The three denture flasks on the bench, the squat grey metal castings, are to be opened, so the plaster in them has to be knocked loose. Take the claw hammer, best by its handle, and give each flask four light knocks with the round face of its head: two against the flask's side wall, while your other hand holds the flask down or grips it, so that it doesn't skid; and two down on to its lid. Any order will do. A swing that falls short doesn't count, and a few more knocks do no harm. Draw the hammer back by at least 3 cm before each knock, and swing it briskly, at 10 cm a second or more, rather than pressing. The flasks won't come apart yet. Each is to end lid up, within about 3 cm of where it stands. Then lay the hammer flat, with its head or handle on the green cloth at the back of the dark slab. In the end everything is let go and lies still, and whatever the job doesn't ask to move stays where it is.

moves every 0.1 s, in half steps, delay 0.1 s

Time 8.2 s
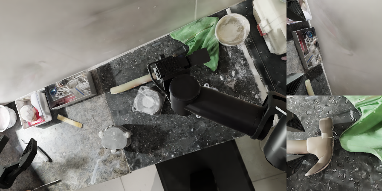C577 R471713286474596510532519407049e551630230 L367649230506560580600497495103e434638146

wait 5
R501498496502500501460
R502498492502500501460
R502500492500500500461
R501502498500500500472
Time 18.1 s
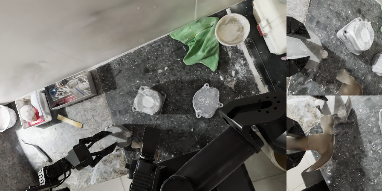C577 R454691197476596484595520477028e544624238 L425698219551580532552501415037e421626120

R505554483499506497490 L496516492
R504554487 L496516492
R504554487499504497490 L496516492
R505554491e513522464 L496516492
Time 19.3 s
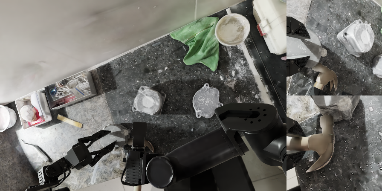C577 R448709198479596482598519490028e540627232 L424698220550580534553503415037e421626120

R553504471496530499490 L502516486
R516504484498504499490 L502516486
R478502489496478499490 L502516486
R450498513500470500490 L502516486
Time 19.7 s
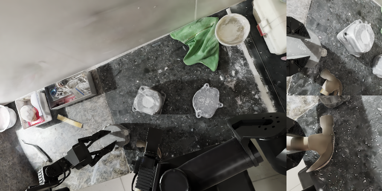C577 R453709194477596482596519480028e546631228 L424698220550580534553503415037e421626120

R444498524502468501490e447484515 L502516486
R486498510502496501490e497506489 L502516486
R528498498502526501490 L504520482494500500500
R559500481497528497490 L504522482494500500500
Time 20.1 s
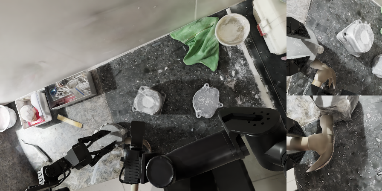C577 R446708198478596483597521490028e542629230 L424698220550580534553503415037e421626120

R559496485494522498490 L502516486
R553490498496522499490 L502516486
R554490503498522499490 L502516486
R552490500498522499490e555510473 L502516486
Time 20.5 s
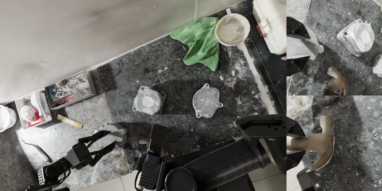C577 R457707198475596486594520472028e553632226 L424698220550580533553503415037e421625120

R554490503498522499490e553508471 L502516486
R551492506496520499490 L502516486
R548492513497520497490 L502516486
R542492526499518497490 L502516486
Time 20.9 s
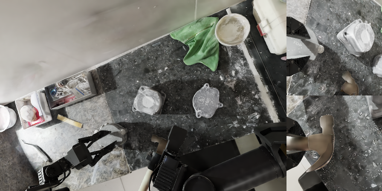C577 R467705201473596489589520458028e563632223 L424698220550580533553503415037e421625120

R539492529498516499490 L502516486
R533494536498514499490 L502516486
R530494539498512499490 L502516486
R524494543500510500490 L502516486
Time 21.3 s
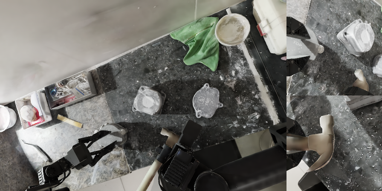C577 R474703208473596492584519449028e571631223 L424698220550580533553503415037e421625120

R523496545500508500490 L502516486
R520496542500508500490 L502516486
R518496537500506500490 L502516486
R512496527500504500490 L502516486
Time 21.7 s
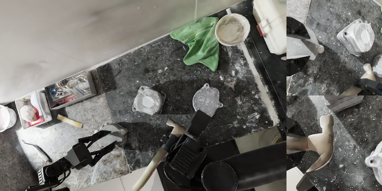C577 R478702217472596493581520444028e576628225 L424698220550580533553503415037e421625120

R507498517e508500494 L502516486
R505498512500502500490e507500492 L502516486
R510502509499504497490 L502516486
R512502510 L502516486
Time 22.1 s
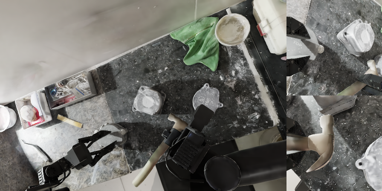C577 R479701221472596495579521443028e578627225 L424698220550580533553503415037e421625120

R510502509 L502516486
R509500511498502499490 L502516486
R506498513 L502516486
R505498512500502500490 L502516486
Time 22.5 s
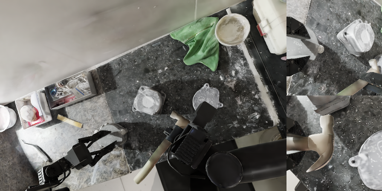C577 R481701224472596494579519442028e579627226 L424698220550580533553503415037e421625120

R503500505 L502516486
L502516486
L502516486
L502516486
L502516486
L502516486
L502516486
L502516486
L502490486
L502464486
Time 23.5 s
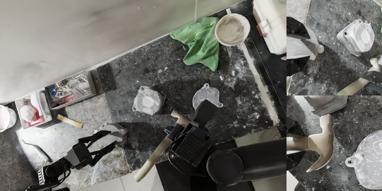C577 R482701225472596495578519441028e580626226 L424698219550580533553502415036e421626120

L522434517
L542418547
L535444541
L515476519
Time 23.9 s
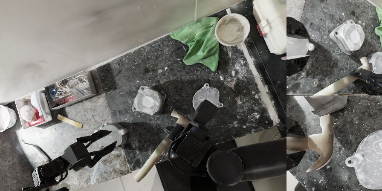C577 R482701225472596495578519441028e580626226 L429687222550581531553500415036e422626120

hold
hold
L508506513e506510514
L535522543499502497500e523532547
L574532584497506495500e540554591
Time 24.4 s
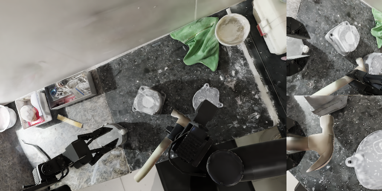C577 R482701225472596495578519441028e580626226 L431687225549581531553500415036e423628124

L610524623502514494500e552562626
L628504639505520497500e554552641
L619486628506522500500e544534632
L582478591506516500500e530516591
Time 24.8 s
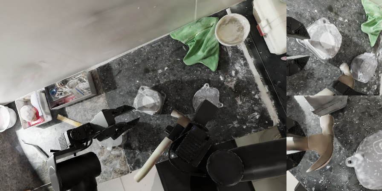C577 R482701225472596495578519441028e580626226 L451692245553581524544498410036e432638144

L534486544504506501500e511506544
L506494513
hold
hold
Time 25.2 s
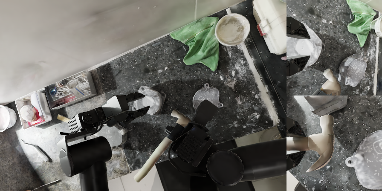C577 R482701225472596495578519441028e580626226 L459690254554581523539500408036e435639154

hold
L499506502
L499510502
L500512500e466494500
L500510500e456492499
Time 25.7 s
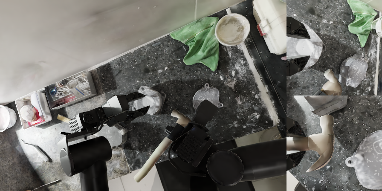C577 R482701225472596495578519441028e580626226 L459691254554581524540500408036e434639154

L492512498
L497510501
L500510500
L500510500e479494502
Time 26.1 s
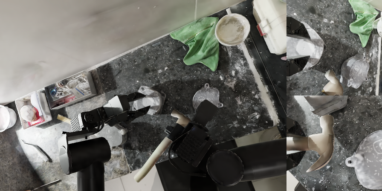C577 R482701225472596495578519441028e580626226 L459693254554581523540500408036e429638153

L500512500e475494500
L494512498
L494516498
L494518498
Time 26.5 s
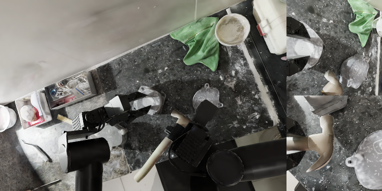C577 R482701225472596495578519441028e580626226 L459694254555580524539501408036e427638154

L495522496
L494522494e487496500
L494522492e488496498
L500500500500500500500
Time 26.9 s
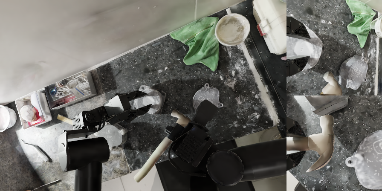C577 R482701225472596495578519441028e580626226 L460694255555580525539502408037e426637154

L500500500
hold
hold
hold
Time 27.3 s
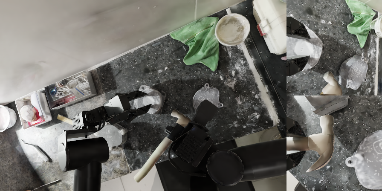C577 R482701225472596495578519441028e580626226 L460694255555580525539502408037e425637154

L498506499
L498510499
L499514497
L497516497
L497516497
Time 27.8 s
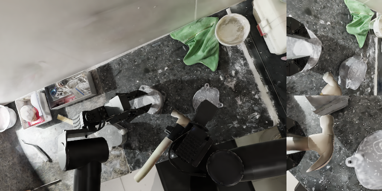C577 R482701225472596495578519441028e580626226 L460694256556579525538503407037e425637154

L496516494
L496516494
L496516494
L496516494
L496516492
L496516492
L496516492
R498516499500502500490 L496516492
R499530497500504500490 L496516492
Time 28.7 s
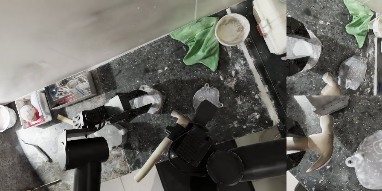C577 R481702225472596495578520441028e580626226 L460694256556579526538503407037e425637154

R501538496498506499490 L496516492
R499538496 L496516492
R487524508500492500490 L496516492
R473508519500480500490 L496516492
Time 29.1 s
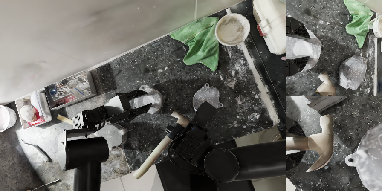C577 R481708224472596494577519439028e578628224 L460694256556579526538503407037e425637154

R461498538502472501490 L496516492
R458498545504468499490 L496516492
R490498524504494499490 L496516492
R522498497502522501490e522512465 L496516492
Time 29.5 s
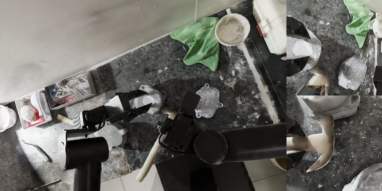C577 R474709228473596490586519454028e574627229 L460694256556579526538503408037e425637154

R539500469498530499490e535518444 L496520492
R544504462496530499490 L496516492
R511502487498504499490 L496516492
R480502510500480500490 L496516492
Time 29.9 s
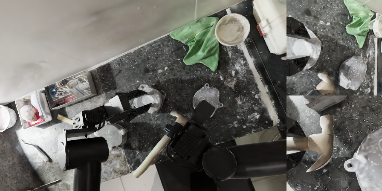C577 R480709224472596494578519440028e577628223 L460694256556579526538503408037e425637154

R461498538502470501490 L496516492
R459498544502466501490 L496516492
R491496522504496499490 L496516492
R526498498504526499490 L496516492
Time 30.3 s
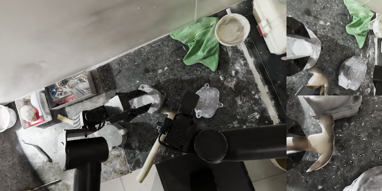C577 R474709228473596490587519454028e574627229 L460694257556579526538504408037e425637154

R533468471498516499490 L499516491
R529440474e534494486 L499516491
R523424501499492502490e537484503 L497516491
R530428505499490502490 L497516491
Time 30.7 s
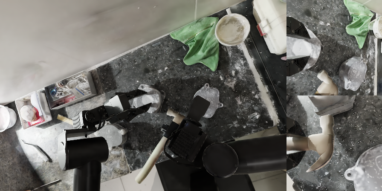C577 R479701225473596492583519448028e579626226 L460694257556579526538504408037e425637154

R542448520500484500490 L499516491
R543462530500478500490 L499516491
R549480543503478499490 L497516491
R547488544502478501490 L497516491
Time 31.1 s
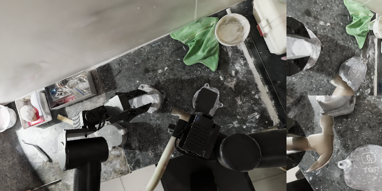C577 R487691227475596486590518460028e588619230 L460694257556579526538504408037e425637154

R549494545501478498490 L499516491
R550498547501478498490 L499516491
R547498549503478499490 L497516491
R550500547503478499490 L497516491
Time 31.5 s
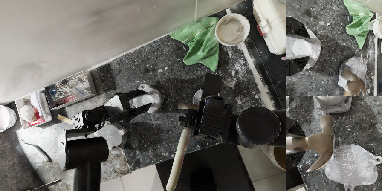C577 R496690233477595480595518476028e595610235 L460694257556579526538504408037e425637154

R548498547501478498490 L499516491
R550498547501478498490 L499516491
R547498549501478498490 L497516491
R551498546501478498490 L497516491
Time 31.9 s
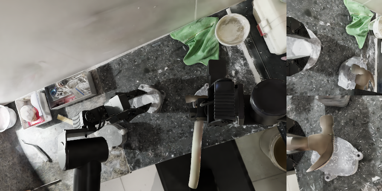C577 R506690240482595476598517493028e599603238 L460694257556579526538504408037e425637154

R549498545500478500490 L499516491
R549498545500478500490 L499516491
R549498545501478498490 L497516491
R547498542499478497490 L497516491
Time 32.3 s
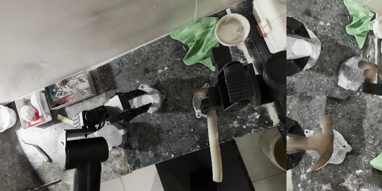C577 R516690247486595472598517511028e600598241 L460694257556579526538504408037e425637154

R547498542498478499490 L499516491
R545498542500478500490 L499516491
R545498542501478498490 L497516491
R546500540499478497490 L497516491
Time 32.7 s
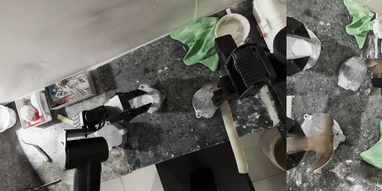C577 R525690253492595469595517528028e598596245 L460694257556579526538504408037e425637154

R545502542500480500490 L499516491
R545504542500480500490 L499516491
R548512541498482499490e477508514 L497516491
R544516539500486500490e477510512 L497516491
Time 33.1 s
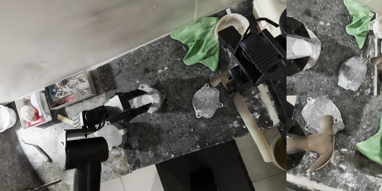C577 R535691260498595467589517543028e594596248 L460694257556579526538504408037e425637154

R538516531500490500490 L499516491
R531512522498490499490 L499516491
R521508519498494499490 L497516491
R515506518500496500490 L497516491
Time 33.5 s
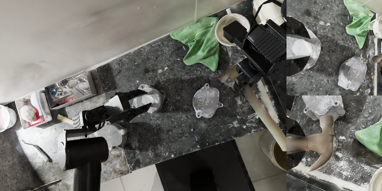C577 R543695265502594467584516551028e590597250 L460694257556579526538504408037e425637154

R514506515e496482511 L499516491
R512504510499498502490e500478513 L499516491
R519502514 L497516491
R517502512501498498490 L497516491
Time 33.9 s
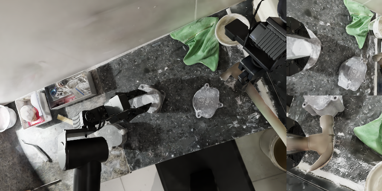C577 R545697267502594466583517553028e589596252 L460694257556579526538504408037e425637154

R514504509 L499516491
R510504509500498500490 L499516491
R506500508e499482510 L497516491
R503498503e501482509 L497516491
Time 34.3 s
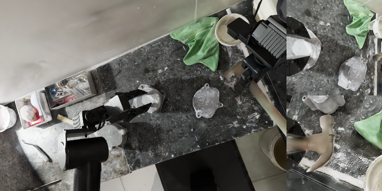C577 R547698269503594466582517555028e588595252 L460694257556579526538504408037e425637154

R504496506 L499516491
R505498504 L499516491
R503498503 L497516491
R503498503 L497516491
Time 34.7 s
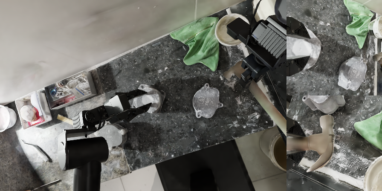C577 R547698269503594467582517555028e588593253 L460694257556579526538504408037e425637154

R503498503 L499516491
L499516491
L497516491
L497516491
L499516491
L499490491
L497464491
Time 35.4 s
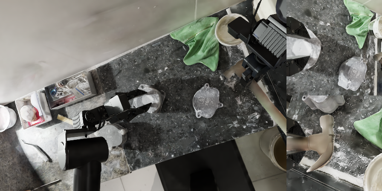C577 R548698269503594467582517555028e588593253 L460694256555579526539503408037e425637154

L537438495
L574426498
L565450500
L527478502e498500506
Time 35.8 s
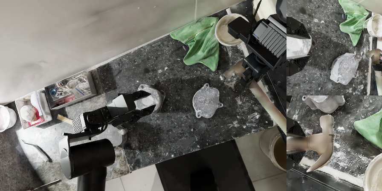C577 R548698269503594467582517555028e588593253 L467684255554580525539502408036e427638155

Le491498503
hold
hold
hold
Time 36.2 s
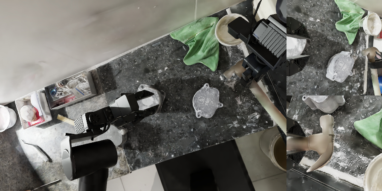C577 R548698269503594467582517555028e588593253 L468682255555580525539502408036e427638155

hold
L515502505e503500505
L555510513499498496500e510502516
L603520518501498492500e520504529
L638528515499500491500e527504540
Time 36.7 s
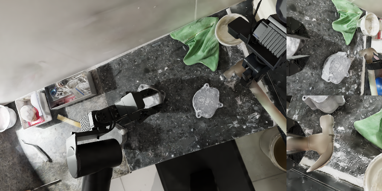C577 R548698269503594467582517555028e588593253 L475684257556579526540502409036e428638158

L651536502e529504547
L644540489497502503500e528502549
L623544476496504507500e528500545
L592536475497506510500e522498536
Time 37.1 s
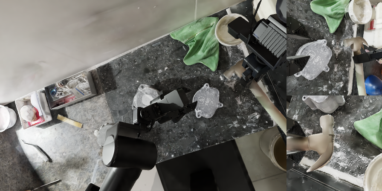C577 R548698269503594467582517555028e588593253 L503692257557578525541499409036e433639165

L550526482499504508500e514498523
L521508492e505498510
L503504499
hold
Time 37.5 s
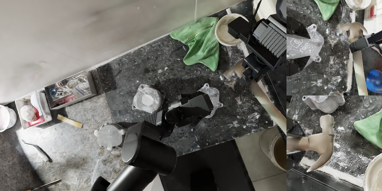C577 R548698269503594467582517555028e588593253 L513696254554581523539500408036e436639169

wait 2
L500506500
L500508500
L500510500
L501510498
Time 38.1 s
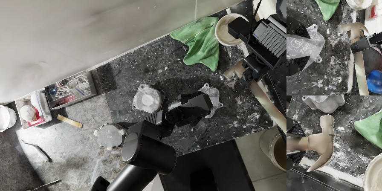C577 R548698269503594467582517555028e588593253 L513697254554581523539501408036e436638170

L501512498e487496508
L501512498e486496510
L492514499
L492516499
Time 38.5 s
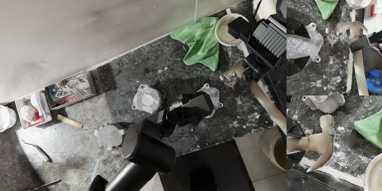C577 R548698269503594467582517555028e588593253 L514698254555580524539501408036e435638171

L490520497
L490522497
L489522494
L488522492497498503500e490498505
